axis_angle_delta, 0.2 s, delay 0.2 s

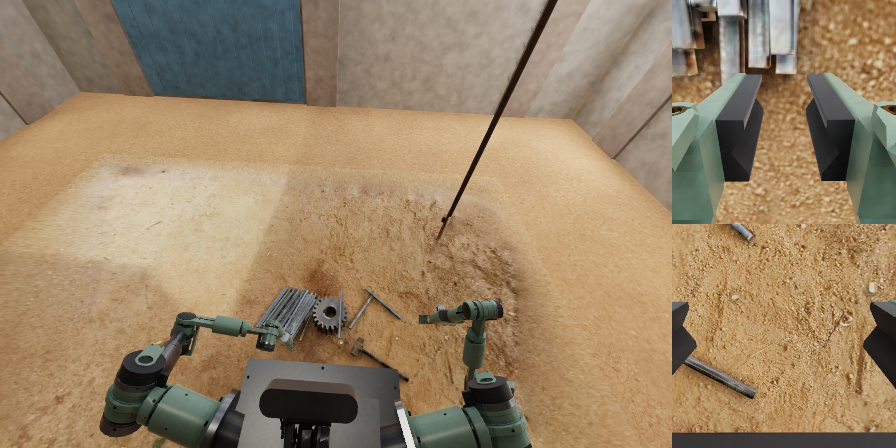R 407 -445 297, 28 1 -96, 1 -100 -1, 75. L 361 194 34, 11 -4 -99, -41 -91 0, 22. Camera -87 -33 1422, 67 2 -74, 6 -100 3

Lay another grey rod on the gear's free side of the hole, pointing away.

right rotation: -0.63 -0.41 -0.66 0.1
left position: 2.5 -1.2 -0.4; rotation: -0.71 -0.26 0.66 0.3; gripper: 2.4
